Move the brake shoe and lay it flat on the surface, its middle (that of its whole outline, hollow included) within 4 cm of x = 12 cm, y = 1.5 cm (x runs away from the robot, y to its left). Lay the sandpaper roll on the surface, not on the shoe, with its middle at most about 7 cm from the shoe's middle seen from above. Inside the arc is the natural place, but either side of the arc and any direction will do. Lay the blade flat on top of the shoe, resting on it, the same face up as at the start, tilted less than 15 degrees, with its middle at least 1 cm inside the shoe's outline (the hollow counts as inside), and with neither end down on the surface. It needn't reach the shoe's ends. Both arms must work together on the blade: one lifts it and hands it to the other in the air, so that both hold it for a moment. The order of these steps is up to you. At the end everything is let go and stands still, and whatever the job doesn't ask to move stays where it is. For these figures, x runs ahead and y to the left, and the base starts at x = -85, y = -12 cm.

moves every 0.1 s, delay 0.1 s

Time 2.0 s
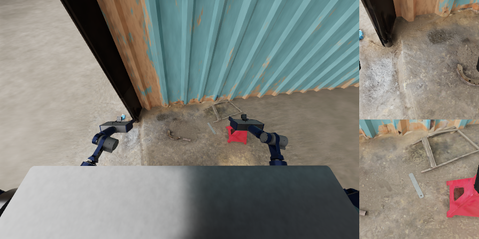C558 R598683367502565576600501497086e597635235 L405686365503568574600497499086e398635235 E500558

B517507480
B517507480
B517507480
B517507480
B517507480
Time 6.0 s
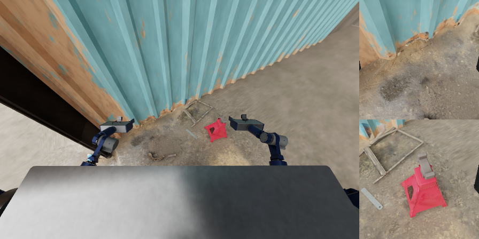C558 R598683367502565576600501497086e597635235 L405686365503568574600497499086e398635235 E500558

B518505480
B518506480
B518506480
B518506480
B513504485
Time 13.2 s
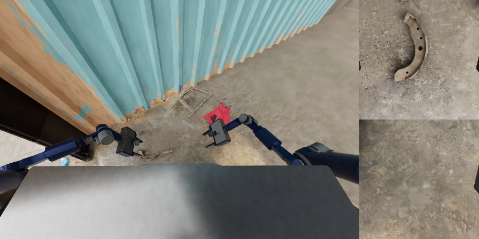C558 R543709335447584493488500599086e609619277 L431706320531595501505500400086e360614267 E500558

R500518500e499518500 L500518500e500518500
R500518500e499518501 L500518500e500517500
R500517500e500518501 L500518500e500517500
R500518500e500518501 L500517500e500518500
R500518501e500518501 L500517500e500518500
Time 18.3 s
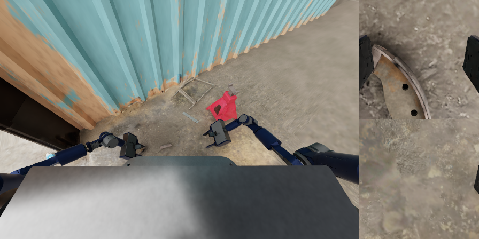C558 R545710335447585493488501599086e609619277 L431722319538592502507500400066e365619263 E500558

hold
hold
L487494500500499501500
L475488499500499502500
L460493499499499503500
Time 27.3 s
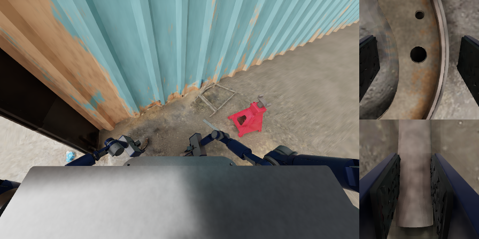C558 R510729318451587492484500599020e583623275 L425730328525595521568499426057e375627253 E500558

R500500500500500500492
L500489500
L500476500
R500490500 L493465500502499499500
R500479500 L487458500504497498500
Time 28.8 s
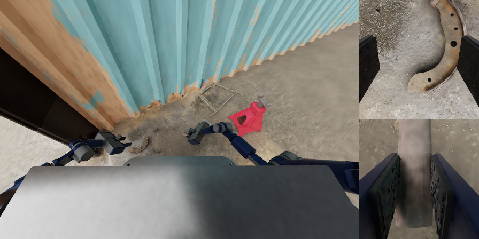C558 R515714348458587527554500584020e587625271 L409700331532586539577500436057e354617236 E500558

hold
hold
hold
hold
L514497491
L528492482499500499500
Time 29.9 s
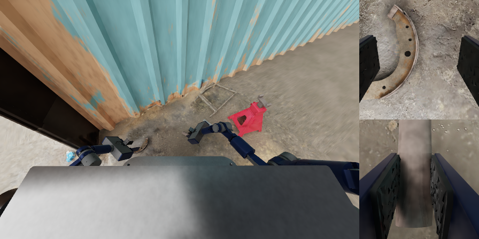C558 R515714349459587527555500584020e586625271 L425695321534586539577498436057e362623228 E500558

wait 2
B501502505
B502504511
B503505515
B504506519
B504506520
B504506520
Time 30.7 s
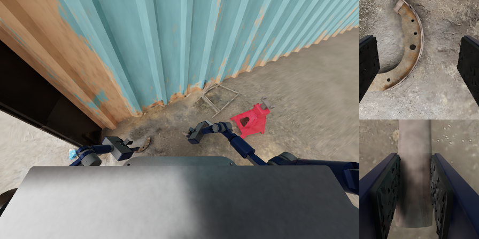C558 R515714349459587527555500584020e586625271 L425695321534586539577498436057e363623228 E500558

B503506520
B503506520
B503506520
B504506520
B504507520
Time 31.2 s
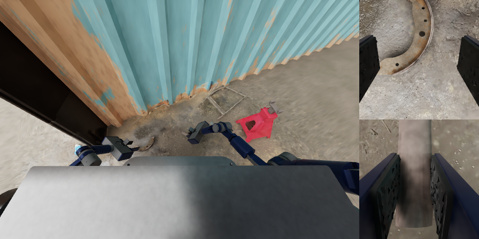C558 R515714349459587527555500584020e586625271 L425695321534586539577498436057e363623228 E500558

B504507520
B504507520
B504506520
B504506520
B503506520
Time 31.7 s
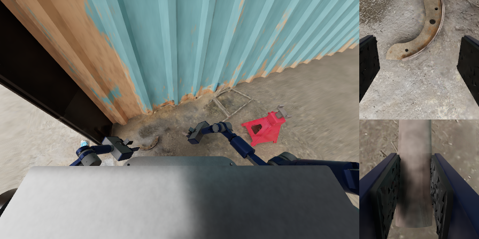C558 R515714349459587527555500584020e586625271 L425695321534586539577498436057e363623228 E500558

B503506521
B503506520
B504506520
B504506520
B504506520
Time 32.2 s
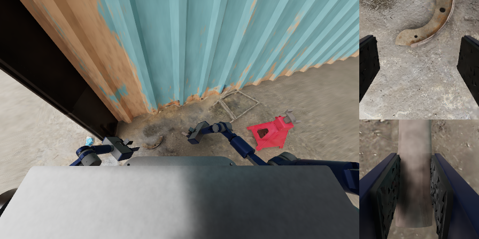C558 R515714349459587527555500584020e586625271 L425695321534586539577498436057e363623228 E500558

B504506520
B504506520
B504506521
B504506521
B504506520
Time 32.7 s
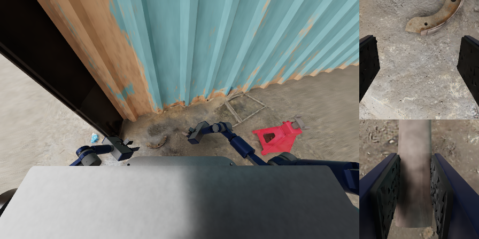C558 R515714349459587527555500584020e586625271 L425695321534586539577498436057e363623228 E500558

B504507520
B503507520
B503507520
B504506520
B504506520
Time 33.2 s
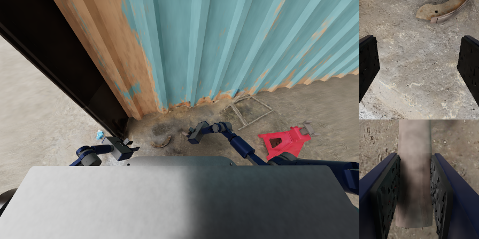C558 R515714349459587527555500584020e586625271 L425695321534586539577498436057e363623229 E500558

B504506520
B504506520
B504506520
B504506520
B504506521
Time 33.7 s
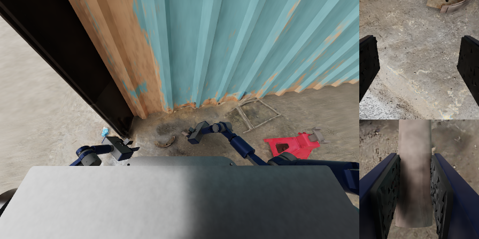C558 R515714349459587527555500584020e586625271 L425695321534586539577498436057e363623228 E500558

B504506521
B504506520
B504506520
B504506520
B504506520
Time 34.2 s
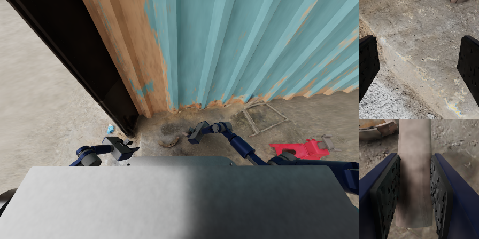C558 R515714349459587527555500584020e586625271 L425695321534586539577498436057e363623228 E500558

B504506520
B504506520
B504506520
B504506520
B504506520
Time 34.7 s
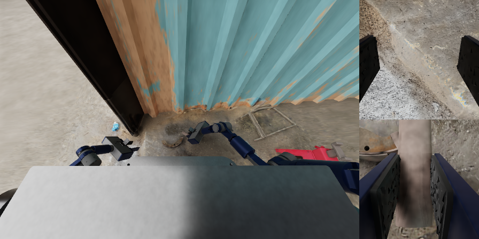C558 R515714349459587527555500584020e586625271 L425695321534586539577498436057e363623228 E500558

B504506520
B504506520
B504506520
B504506520
B504506520
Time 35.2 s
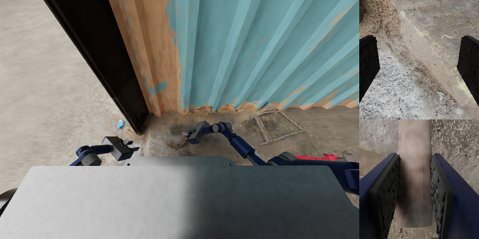C558 R515714349459587527555500584020e586625271 L425695321534586539577498436057e363623228 E500558

B504506520
B504506521
B504506520
B504506520
B504506520
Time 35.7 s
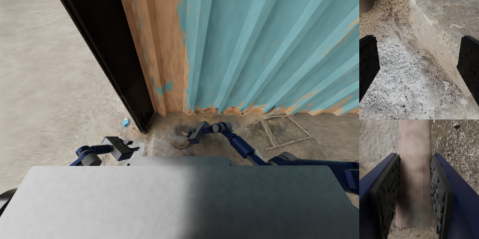C558 R515714349459587527555500584020e586625271 L425695321534586539577498436057e363623228 E500558

B504506520
B504506521
B504506521
B504506521
B503505514
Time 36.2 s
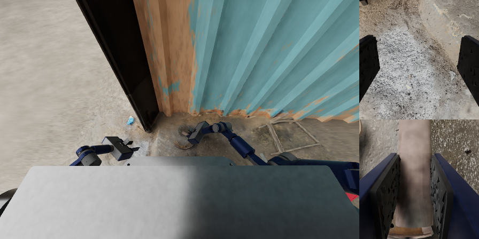C558 R515714349459587527555500584020e586625270 L425695321534586539577498436057e363623229 E500558

B503503508
hold
hold
hold
hold
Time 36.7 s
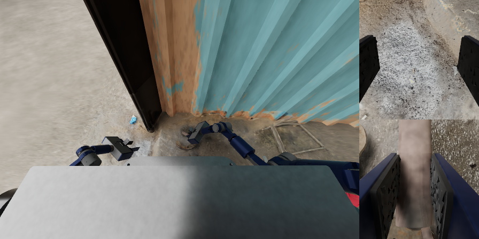C558 R515714349459587527555500584020e585625271 L425695321534586539577498436057e363623228 E500558

R498513500501497501490
R495525498501494501490
R495528498500496501490
R497528499
R497520501
R500516499
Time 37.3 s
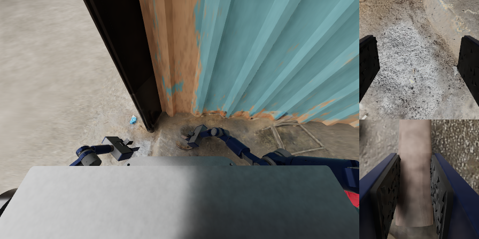C558 R513727347456587524549500587020e580623274 L425695321534586539577498436057e363623228 E500558

R499507501
hold
hold
hold
hold
R500500500500499500522
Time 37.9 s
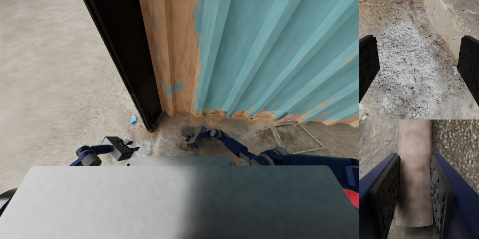C558 R513729347456586525549500587020e577621277 L425695321534586539577498436057e363623228 E500558

R500500500500499500522
R500500500500500500508
hold
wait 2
R500489500
R500477500
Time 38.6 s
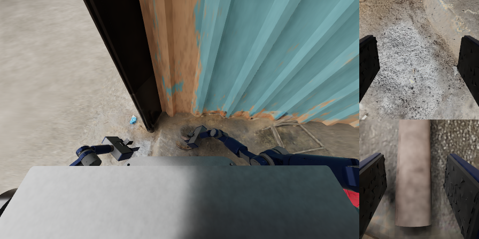C558 R512727348455586525549501587041e580622275 L425695321534586539577498436057e363623229 E500558

R514472493499502498500
R527467490499504497500
R544482481498505496500 L512499503501503500500
R555496476497507495500 L524498505502506499500
R558500475497508495514 L528497506503507498500
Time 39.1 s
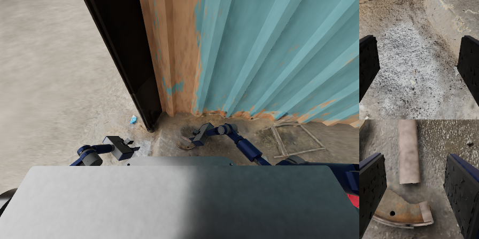C558 R528715342462589526557501582041e598627264 L429695322535585538574499433057e364624231 E500558

R560503473496509495514 L529497507502507498500
R558503473496509495500 L529496507502507498500
R557501475497509495500 L529496507502508498500
R557501475496509495500 L529497506502508498500
R558500475496508495500 L529496507502507498500
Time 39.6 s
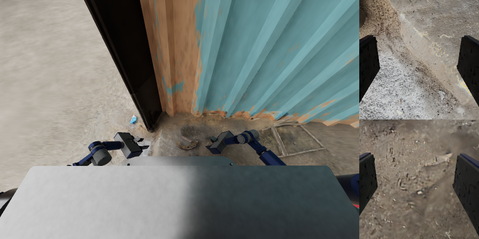C558 R556715329473593525569500572054e616627251 L443694325543583536565500424057e368626238 E500558

R558501475496509496500e530492474 L529496507502507498500
R557501475496509496500e528490475 L529496507502507498500
R557501473495509496500 L530496507501507497500
R557501474495509496500 L529496507501507497500
R557500475495509496500 L529496507502508498500
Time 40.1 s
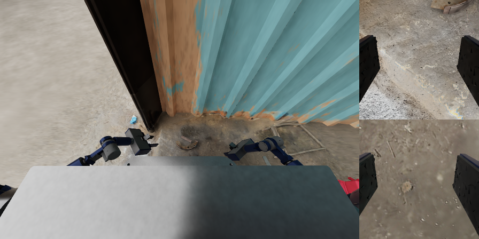C558 R589715314485597521582500558054e635620238 L460692329552580531553499415057e374628248 E500558

R557500475495509497500 L529496507502508498500
R558500475495509497500 L529495507502507497500
R557500474495509497500 L529495507501507497500
R558500474495509497500 L530496507501507498500
R558500474495509497500 L530496507501507498500
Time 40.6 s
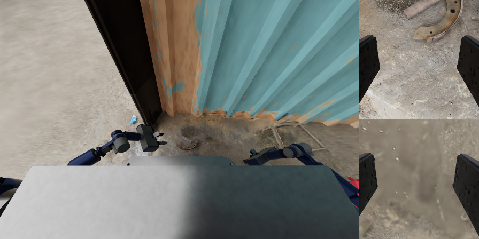C558 R620714300493599513590501543054e650607230 L476690332559577525540500408057e381628259 E500558

R557500474494509497500 L529496506501507497500
R556500474494509497500 L529495507501507497500
R556500475495509498500e514479493 L529496507501508497500
R556500475495509498500e511482493 L529496507501508497500
R552510476494508498500 L529495507501507497500
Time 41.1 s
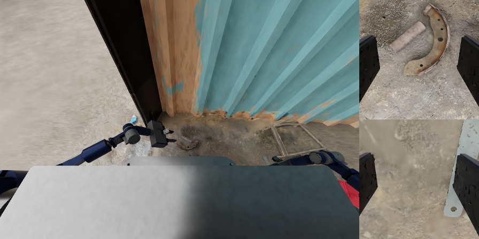C558 R648714288498600505596500527054e658597227 L490689335565573518527499404057e389627268 E500558

R546519479495507499500 L529496506501507498500e525498514
R527527489498505500500 L517498504500503499500e518501505
R506533497 L505498501
R499520500
R498506501
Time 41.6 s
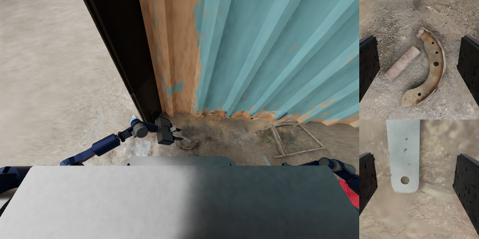C558 R663727280500600499598500519054e655601227 L500687336569571514520500402057e396626274 E500558

hold
hold
hold
R499501501
R498503501
R498504501
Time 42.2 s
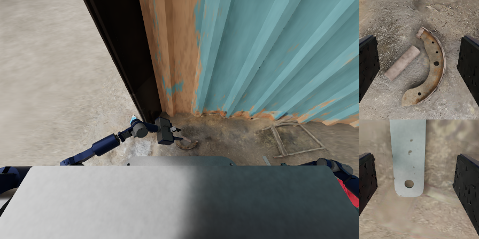C558 R663727281500600500598500519054e654603227 L500687336569571514520500402057e396626274 E500558

R498504501
R498503502
R498503502
R498504501
R498504501
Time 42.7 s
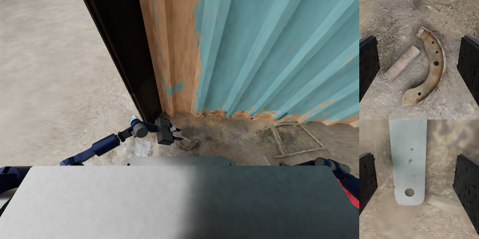C558 R663729282500600500598500519054e653604228 L500687336569571514520500402057e396626274 E500558

R499503501
R500503501
R500503500
R499503500
R500503500
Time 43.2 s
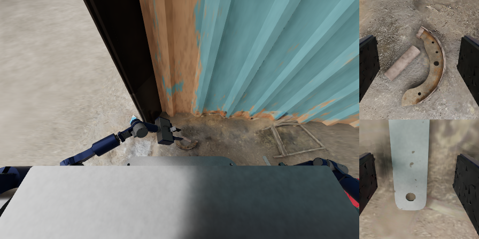C558 R662730282500600500598500519054e652606229 L500687336569571514520500402057e396626274 E500558

R500503500
R500503501
R499503501
R499503500
R500503500
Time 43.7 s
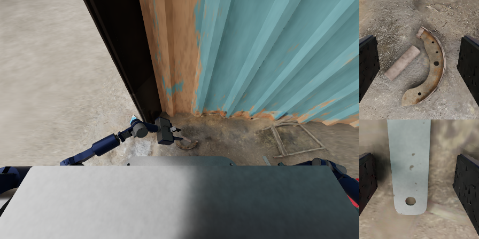C558 R662731282500600500598500519054e651607229 L500687336569571514520500402057e396626274 E500558

R500503500
R500503500
R500500500
R500500500
R500500500
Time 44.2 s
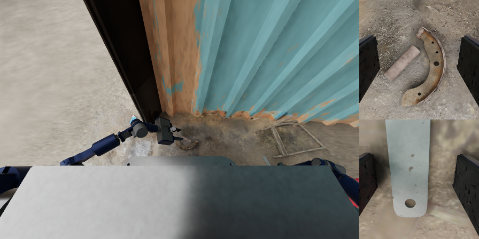C558 R662732282500600499598500519054e650607230 L500687336569571514520500402057e396626274 E500558

R500499500
hold
R500500500500500500460
R500500500500500500460
R500500500500500500468
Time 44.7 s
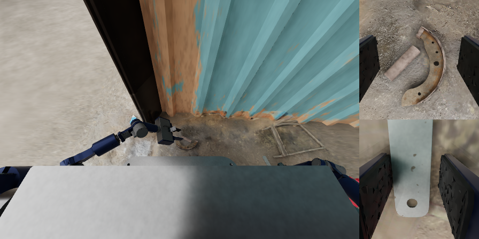C558 R662732282500600500598500519026e650607229 L500687336569571514520500402057e396626274 E500558

R500501500500500500475
R500500500500500500475
R500500500500500500475
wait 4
R500492500 L507503500500501502500
R500483500 L515505500499501505500
R495472502500498500490 L518504500499500505500
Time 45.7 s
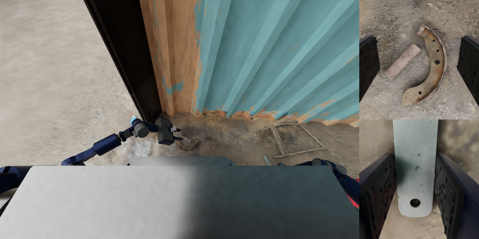C558 R662729282500600500598500519026e652605229 L502688337566574513520499402057e400625275 E500558

R490464504499496500490 L517505500500500505500e527500502
R473472513499489499490 L518505500499501505500e530499501
R457483522498483499490 L519505499498501505500
R450490524498481499490 L517505500499501506500
R448492526499481499490 L518503501500501505500
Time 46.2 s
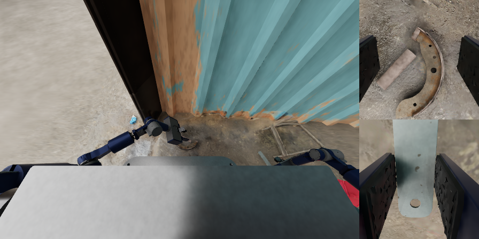C558 R646716290502600497591499541026e655601233 L511691337559580511519499402057e413624277 E500558

R447492527499481500490 L511502500
R448492527498481499490 L503500500e510502494
R446492529499481499490 Le508503493
R446492529499481499490
R446492527499481499490
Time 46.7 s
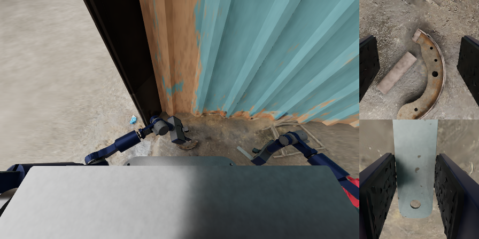C558 R620712303505600495574500568026e645611245 L514692337556582511519500402057e419623277 E500558

R446492527499481499490
R446492528500481499490
R447493526500481499490
R447492527499481498490
R445491528499481498490
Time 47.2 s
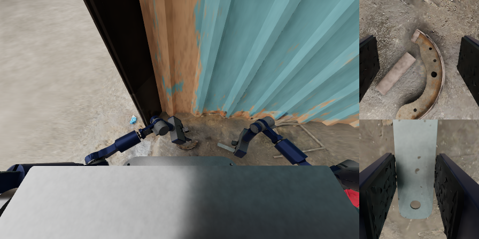C558 R589708318509599496541500591026e623619264 L514692337556582511519500402057e419623277 E500558

R445491528500481499490
R445492526500481499490 Le504501496
R446492526500481499490 Le505502496
R445492527500481498490
R447492526500482498490
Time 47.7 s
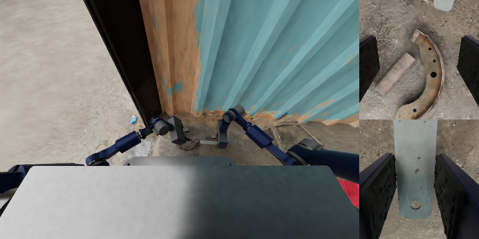C558 R563705331513599498509501600026e602618280 L514692337556582511519500402057e420623276 E500558

R448491525500482499490
R456493520500485499490
R465494517501488499490
R482497509501494500490
R494499502
